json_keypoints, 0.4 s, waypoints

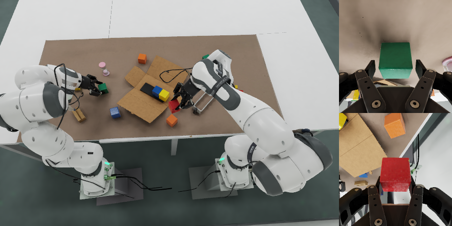R 238 -65 217, -24 58 -78, -93 -36 1, 50. L 473 379 34, 18 -59 -79, 96 29 0, 74. Camera -234 -6 1111, 43 -3 -90, -5 -100 1
{"right": {"points": [266.3, -134.7, 310.6, 270.1, -52.3, 216.8, 205.3, -77.6, 217.7]}, "left": {"points": [450.6, 449.1, 128.6, 517.5, 392.4, 34.2, 427.7, 364.7, 33.9]}}

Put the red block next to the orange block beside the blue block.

{"right": {"points": [277.5, -26.6, 305.3, 305.9, 43.5, 211.0, 277.2, 49.0, 211.0]}, "left": {"points": [450.5, 449.2, 128.7, 517.4, 392.3, 34.5, 428.0, 364.8, 34.1]}}
